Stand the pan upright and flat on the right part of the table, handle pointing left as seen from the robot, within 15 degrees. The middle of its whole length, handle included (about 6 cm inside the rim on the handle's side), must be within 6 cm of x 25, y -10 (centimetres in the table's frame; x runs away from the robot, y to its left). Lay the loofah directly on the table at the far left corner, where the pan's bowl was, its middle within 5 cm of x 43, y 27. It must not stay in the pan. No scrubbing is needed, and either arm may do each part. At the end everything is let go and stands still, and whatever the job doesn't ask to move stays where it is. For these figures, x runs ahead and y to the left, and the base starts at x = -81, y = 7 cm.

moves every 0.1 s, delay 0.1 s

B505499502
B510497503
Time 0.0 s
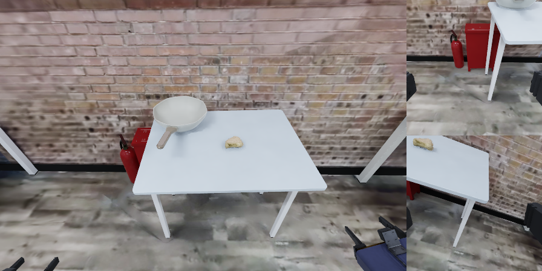C540 R606627307499536593594469513082e631624158 L395634290502539592600499499082e394615136 E500541

B514496505
B518495505
B519495506
B519495506
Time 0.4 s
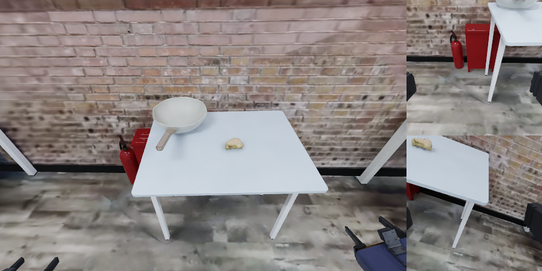C540 R603631308498536593594469514082e629628159 L392638290501539592600499499082e391619135 E500541

B519495506
B519494506
B518494506
B519494506
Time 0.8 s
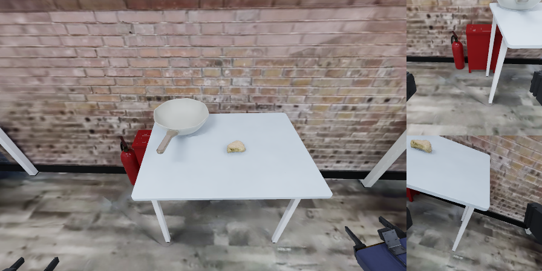C540 R605631311498536593594469514082e631628162 L394638293501539592600499500082e394619138 E500541

B519494506
B519495506
B519495506
B519495506
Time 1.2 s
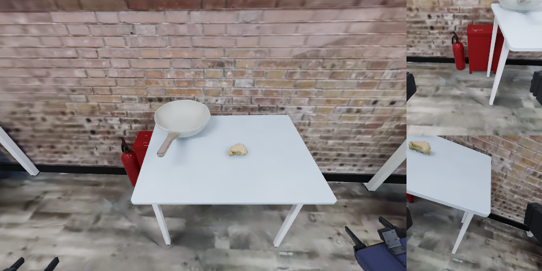C540 R606632313497536593594469515082e634630165 L395639292500539592600499501082e397620138 E500541

B518495506
B518494506
B518494506
B519494506
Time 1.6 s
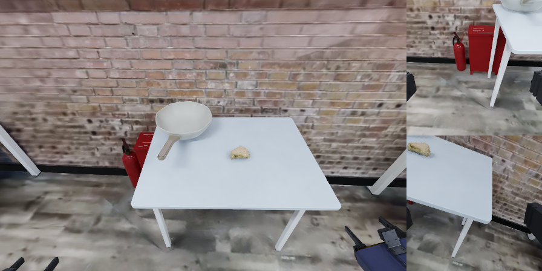C541 R603631309500536593594469512082e627629160 L392638294502539592600499498082e389619140 E500541

B519494506
B519495506
B519495506
B519495506
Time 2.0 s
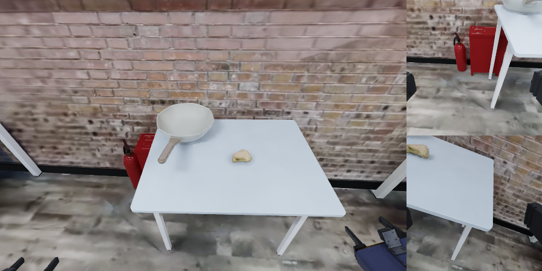C540 R607627311499536593594469513082e632624161 L396634294502539592600499499082e395615139 E500541

B519495506
B519494506
B519494506
B518494506
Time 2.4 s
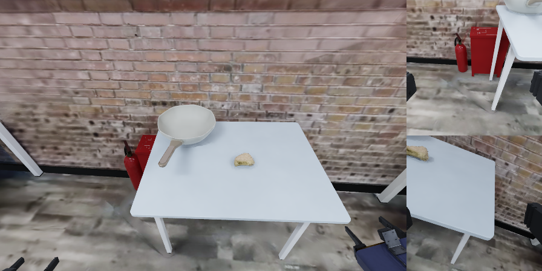C542 R605635311498536593594469514082e631632162 L394641292501539592600499500082e394622138 E500541

B518494506
B518495506
B519495507
B519495507
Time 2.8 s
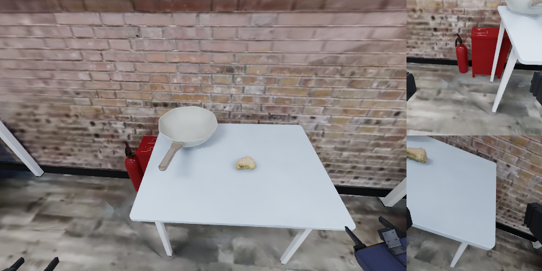C540 R605632310499536593594469513082e629629161 L393638293502539592600499499082e392619139 E500541

B519494506
B519494506
B519494506
B519494506
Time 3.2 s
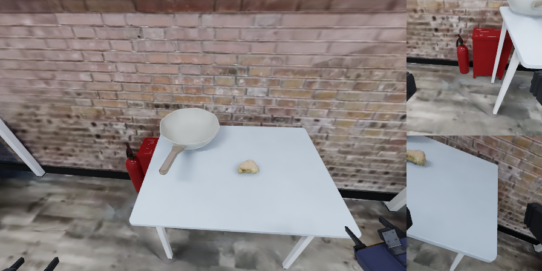C541 R605631309499536593594469513082e631628160 L394638291501539592600499499082e393619137 E500541

B519495506
B518495506
B518495506
B518494506
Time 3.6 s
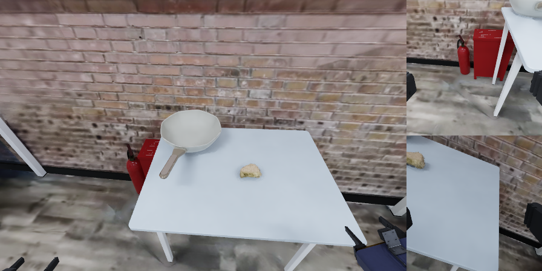C540 R605631314498536593594469514082e630628165 L394638295501539592600499500082e393619141 E500541

B519494506
B519494506
B519494506
B519495506
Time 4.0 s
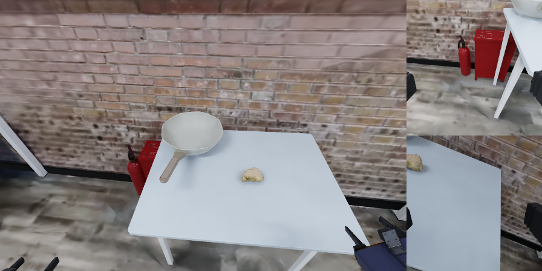C540 R605631310498536593594469514082e632628161 L394638291501539592600499500082e395619137 E500541

B519495506
B519495506
B518494506
B518494506
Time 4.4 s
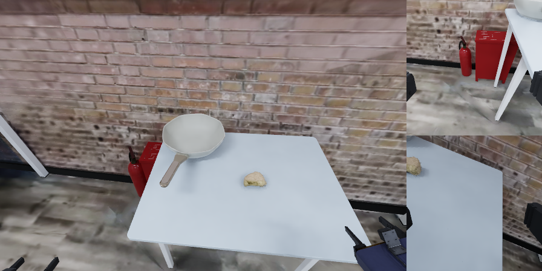C540 R606635312498536593594469514082e632632163 L395642293501539592600499500082e395623139 E500541

B518494507
B519495506
B519495506
B519495506
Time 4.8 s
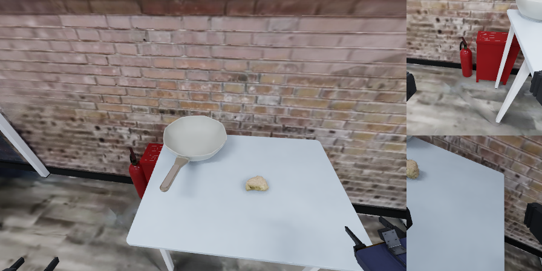C540 R609627313498536593594469514082e635625164 L398634294501539592600499500082e398615140 E500541

B519494506
B518494506
B518494506
B518494507
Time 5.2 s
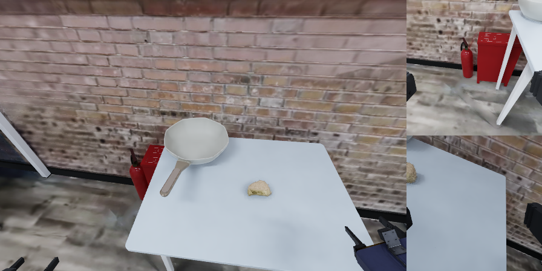C540 R604630313498536593594469514082e630627164 L393637294501539592600499500082e393618139 E500541

B519494506
B519495506
B519495506
B519495506
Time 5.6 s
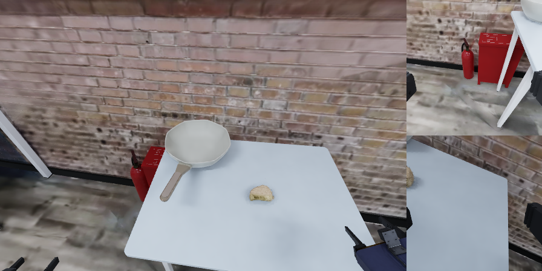C540 R609633311499536593594469513082e633630162 L397640295502539592600499499082e396621140 E500541

B519494506
B519494506
B518494506
B518494506
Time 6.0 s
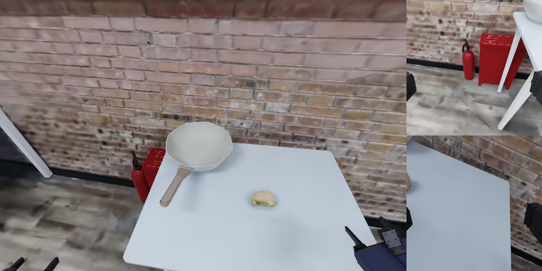C540 R605631311498536593594469514082e631628162 L394638293501539592600499500082e394619138 E500541

B518494506
B518494507
B519495506
B519495506
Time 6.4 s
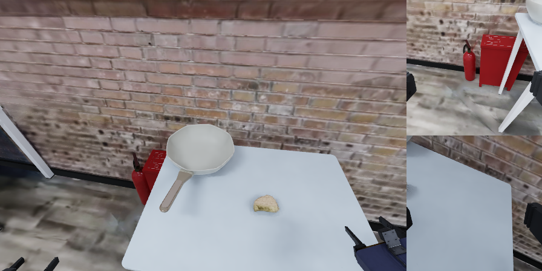C540 R605633313498536593594469514082e631630164 L394640293501539592600499500082e394621139 E500541

B519495506
B519494506
B519494506
B519494506
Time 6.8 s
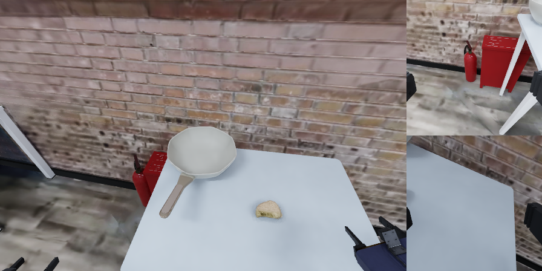C540 R605631310499536593594469513082e630628161 L394638293501539592600499499082e393619138 E500541

B518494506
B518495507
B518495506
B518495506
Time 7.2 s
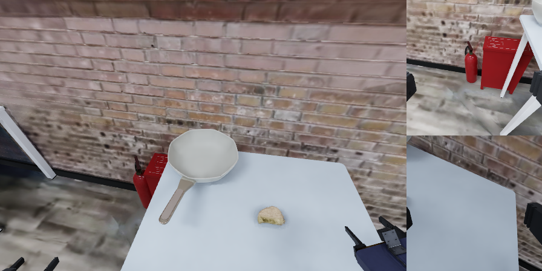C540 R604632312498536593594469514082e629629163 L392639294501539592600499499082e392620139 E500541

B519494506
B519494506
B519494507
B519494506
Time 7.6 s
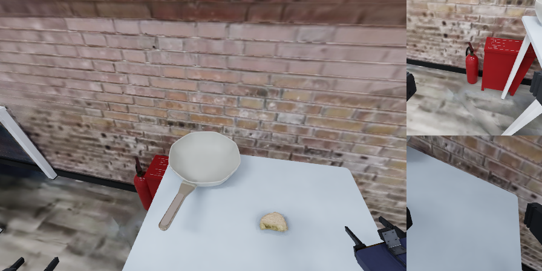C540 R602635313498536593594469514082e628632163 L391642294501539592600499500082e391623140 E500541

B519494506
B518494506
B518494506
B518495506
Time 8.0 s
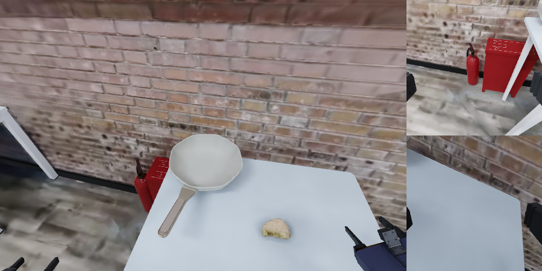C540 R607635312498536593594469514082e632632163 L396642294501539592600499500082e395623140 E500541

B518495506
B519495506
B519495506
B519494506
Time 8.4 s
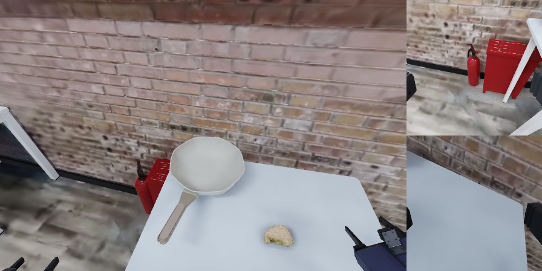C540 R607627311499536593594469513082e632624162 L396634294502539592600499499082e394615140 E500541

B519494506
B519494506
B519495507
B518495506
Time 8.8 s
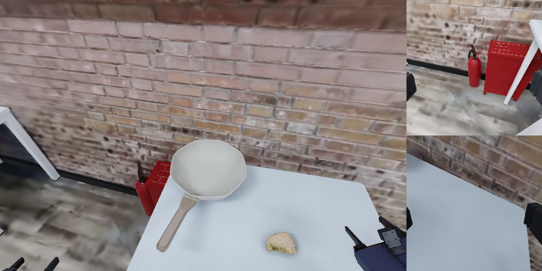C540 R605631316498536593594469513082e630628166 L394638298501539592600499499082e393619143 E500541

B518495506
B513496505
B509497503
B505498502
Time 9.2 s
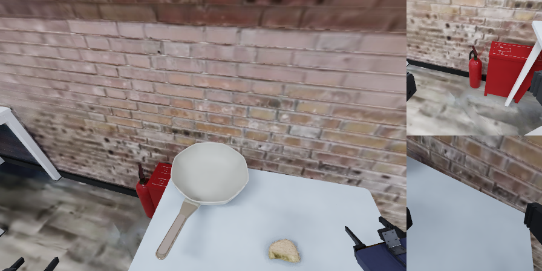C540 R602630312498536593594469514082e628627163 L391637294501539592600499499082e391618139 E500541

hold
hold
hold
hold
E455592
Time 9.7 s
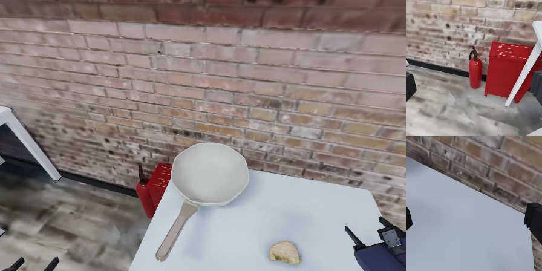C540 R602630312498536593594469513082e628627162 L391637294501539592600499499082e390618139 E499543

E455592
E481550
E499511
hold
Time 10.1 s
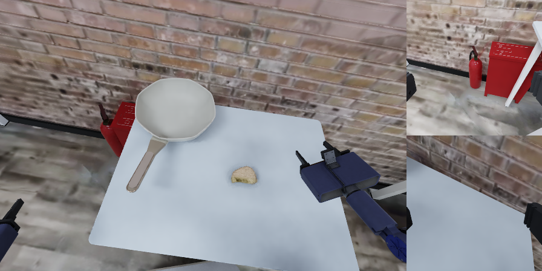C557 R593626321487536592592469525082e637623176 L385633276489539591599499512082e405614123 E491559

hold
R497501499499497499500 L505499503499501500500
R494503498497495499500 L511497505499502500500
R496502499497496499500 L508497504
R496502499498496499500 L508498505499502500500
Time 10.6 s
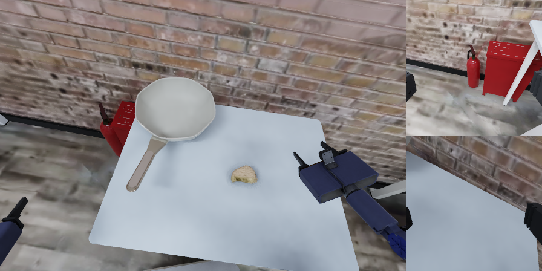C558 R591627320483538591590469530082e641621178 L388632277491540591599498511082e404615124 E491559

R495503499498495499500 L511498506
R494503499497495498500 L512497507499502500500
R494503498497495498500e511497510 L512496507498503500500
R494503498497495499500 L512496507498503501500
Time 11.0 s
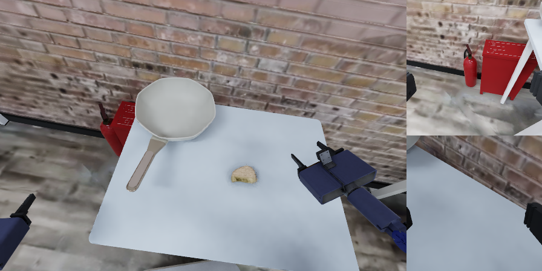C558 R588628320477542588587469537082e648619182 L392632280494542591600498508082e404617127 E491559

R495503498497495499500 L513497507
R495502499497495499500 L513497506499502500500
R494503499497495499500 L513497506498502500500
R494503499497495498500 L512497507498502500500
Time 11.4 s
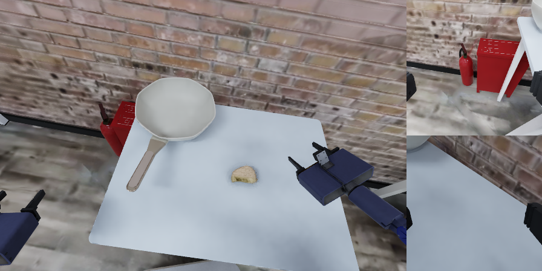C558 R586629319472546584584469545082e653617186 L398631282496544590600499504082e403620132 E491559

R495502498497495498500 L512497507499503500500
R495502498497495499500 L512496506
R497502499498497499500 L508498504499501500500
R496502500499497499500e504498506 L509498504499502500500
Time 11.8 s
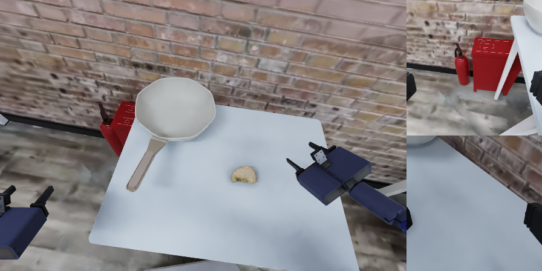C558 R584630318468550580580469551082e659615191 L403629285499546589600500501082e402622136 E491559

R495503499498495499500 L512497505499502500500
R495503498497495499500 L513497506498502500500
R495502498497495499500e508495511 L512498506
R494502499497495499500 L512497507499502501500
